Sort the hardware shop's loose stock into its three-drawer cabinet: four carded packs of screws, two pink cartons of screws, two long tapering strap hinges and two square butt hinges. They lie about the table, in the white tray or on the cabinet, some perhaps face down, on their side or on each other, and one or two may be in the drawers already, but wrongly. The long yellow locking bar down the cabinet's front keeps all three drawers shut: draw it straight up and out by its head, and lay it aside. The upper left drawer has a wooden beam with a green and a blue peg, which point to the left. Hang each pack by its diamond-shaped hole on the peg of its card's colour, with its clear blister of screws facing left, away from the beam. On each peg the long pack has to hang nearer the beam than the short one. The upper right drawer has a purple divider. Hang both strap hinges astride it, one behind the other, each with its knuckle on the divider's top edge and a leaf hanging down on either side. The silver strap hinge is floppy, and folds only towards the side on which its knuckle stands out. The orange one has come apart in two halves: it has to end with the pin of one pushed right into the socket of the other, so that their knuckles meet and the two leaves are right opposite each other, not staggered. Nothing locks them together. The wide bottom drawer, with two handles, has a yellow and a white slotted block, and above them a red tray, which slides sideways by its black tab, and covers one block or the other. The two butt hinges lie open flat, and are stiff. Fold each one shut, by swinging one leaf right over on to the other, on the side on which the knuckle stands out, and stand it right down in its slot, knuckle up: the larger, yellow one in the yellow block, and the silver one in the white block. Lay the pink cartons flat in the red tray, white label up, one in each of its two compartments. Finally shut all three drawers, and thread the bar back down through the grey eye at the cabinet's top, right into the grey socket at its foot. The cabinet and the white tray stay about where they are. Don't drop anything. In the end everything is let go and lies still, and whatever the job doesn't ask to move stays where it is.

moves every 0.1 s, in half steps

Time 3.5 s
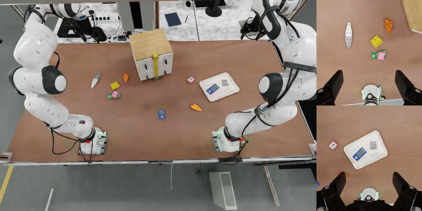C566 R641680445499600498600500491088e631634330 L384689453498600492599501484088e369634341

L530508498510508492460
L560514498520518482460
L558514494518518484460
L568514478522522480475
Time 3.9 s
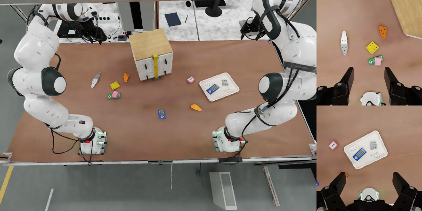C566 R641680445499600498600500491088e631634330 L391692455503600499597497478052e369633338

L576510472524526476490
L560504472522520480500
L566508468524522478500
L574510470526524476500
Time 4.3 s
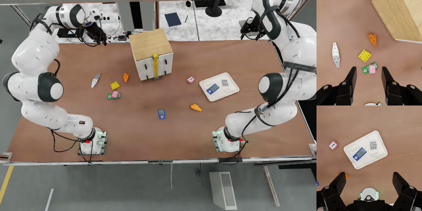C566 R641680445499600498600500491088e631634330 L401693455513599509594490467046e369632331

L560508474522520480500
L564512472524522478500
L574512474526526476500
L558506476522520480500
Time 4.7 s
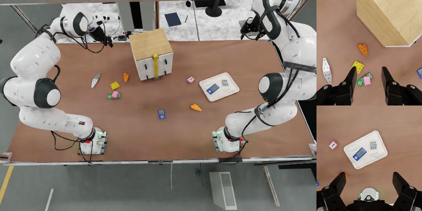C566 R641680445499600498600500491088e631634330 L412696454525595518588485455046e369631324

L564510474524522478500
L572508474526524476500
L558504478522520480500
L562508476524522478500
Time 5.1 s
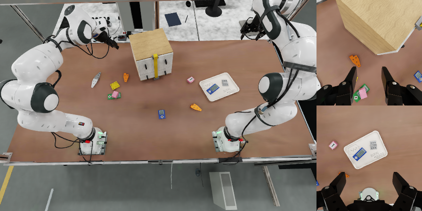C566 R641680445499600498600500491088e631634330 L422699453537590524581482444046e369631320

L570506476528524476500
L554502478522520480500
L560506476524520480500
L566504478526522476500
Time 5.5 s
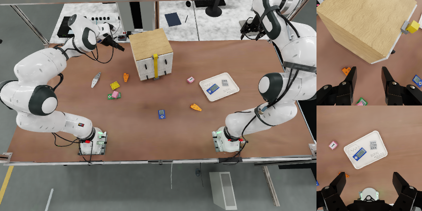C566 R641680445499600498600500491088e631634330 L433701452548582529573481434046e368631319

L552498482522518480500
L558504480524520478500
L566504482528524476500
L552500486524518480500
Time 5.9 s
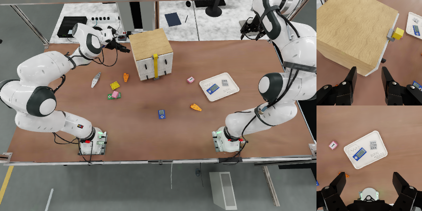C566 R641680445499600498600500491088e631634330 L443703450561573532563482424046e368631319

L558506486524520480500
L568508490526522478500
L556506496522518482500
L564514500524518482500
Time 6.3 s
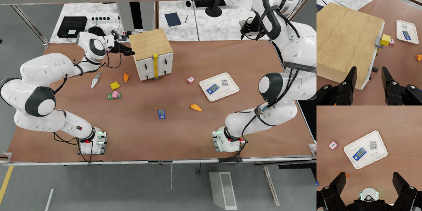C566 R641680445499600498600500491088e631634330 L452704448571562533552485416046e368631320

L572516504526522478500
L558510506522518482500
L566514508524520482500
L578510508526522478500
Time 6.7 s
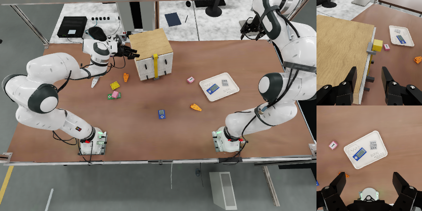C566 R641680445499600498600500491088e631634330 L461708446579552532543490410046e370631324

L566500510522518480500
L572508514522518480500
L574508516522518480500
L568506516520516482500
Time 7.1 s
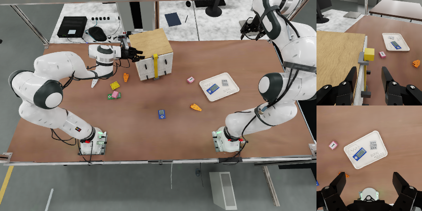C566 R641680445499600498600500491088e631634330 L471710445587541528533496406046e373632330

L562514522514510486500
L552516524508506490500
L546514524506504492500
L540512522506502494500
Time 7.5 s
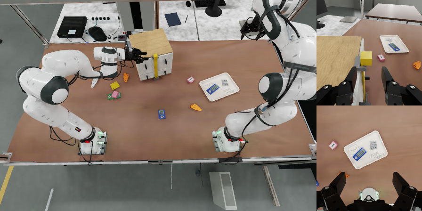C566 R641680445499600498600500491088e631634330 L477714447589538526529498404046e377633335

L536508522506502494500
L532504520506500494500
L530502518504500494500
L528502516504500494500
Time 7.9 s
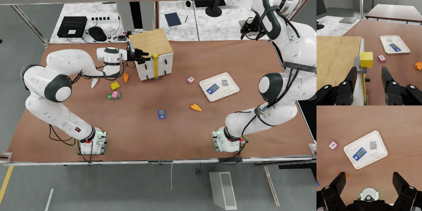C566 R641680445499600498600500491088e631634330 L480717448589537526529499404046e379634338

L528502514504500494500
L526502514504500494500
L522498514504500494500
L518494514504500496500
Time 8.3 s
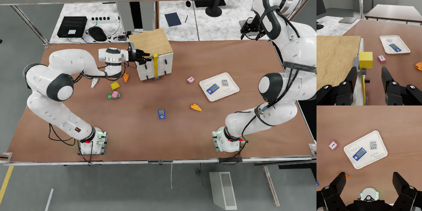C566 R641680445499600498600500491088e631634330 L482719448589537526528499404046e380635340

L514490512504500496500
L514490512504500496500
L512490510
L512490510
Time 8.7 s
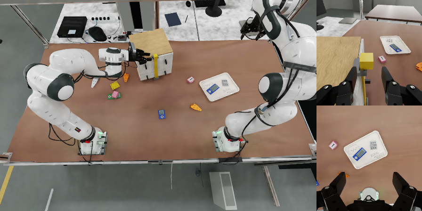C566 R641680445499600498600500491088e631634330 L482718449589536526528500404046e380635340

L512492508
L508496506
L504500504
hold
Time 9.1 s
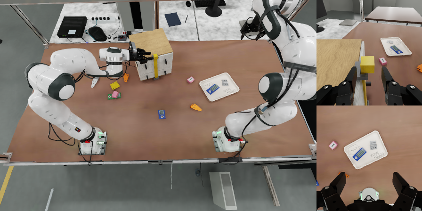C566 R641680445499600498600500491088e631634330 L484717450590535527528500404046e381636341

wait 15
L510502502
L518506504
L528510508
L538516510
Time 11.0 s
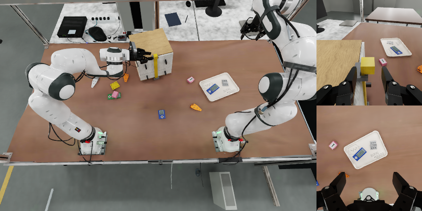C566 R641680445499600498600500491088e631634330 L484717450590534527528500404046e381636342

L544522514
L546526518
L546530522
L546530524
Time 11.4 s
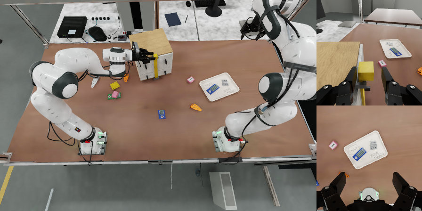C566 R641680445499600498600500491088e631634330 L489719451591533526527500404046e384637344

L536524520
L526520516
L518516512
L512512510
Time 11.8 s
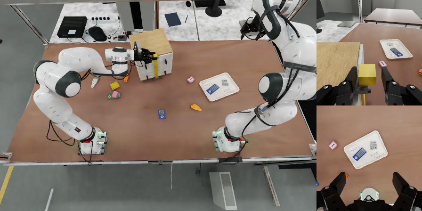C566 R641680445499600498600500491088e631634330 L492720452591533526527499404046e386639346

L512512508
L512510506
L510508504500498502488
L504506502500498500488
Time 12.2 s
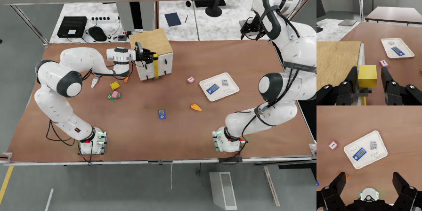C566 R641680445499600498600500491088e631634330 L493721453590534527529500404040e387639347

L500502502500500500489
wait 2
L496498500
L496498500
L496500498
L496500498
L496500498
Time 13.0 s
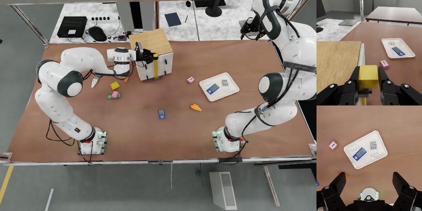C566 R641680445499600498600500491088e631634330 L493722453590534527529500404034e387639348

L496500498500500500466
L496500498500500500466
L498500498500500500468
L498500498500500500471
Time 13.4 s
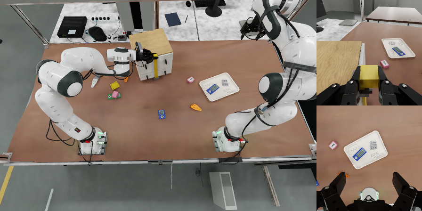C566 R641680445499600498600500491088e631634330 L493722453590534527529500404030e387639347

L498500496500500500471
L498500496500500500471
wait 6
L498480496
L498462496
L498436496
L498412496
L498386496
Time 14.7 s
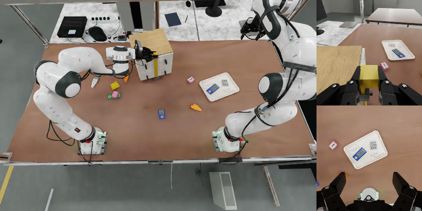C566 R641680445499600498600500491088e631634330 L493715453590533527529501404030e385638345

L500370498
L500362500
L502360500
L502362500
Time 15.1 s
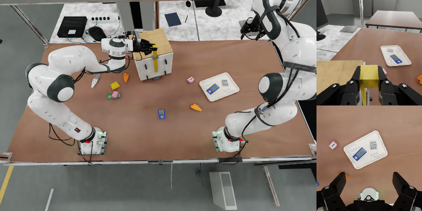C566 R641680445499600498600500491088e631634330 L492697453590533527528501404030e381635339

L504364502
L506366502
L506364504
L506364504
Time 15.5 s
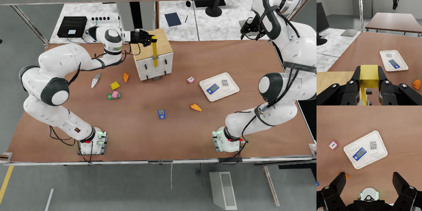C566 R641680445499600498600500491088e631634330 L492678452590534527528501404030e378633334

L506364506
L506364506
L506364506
L506364504
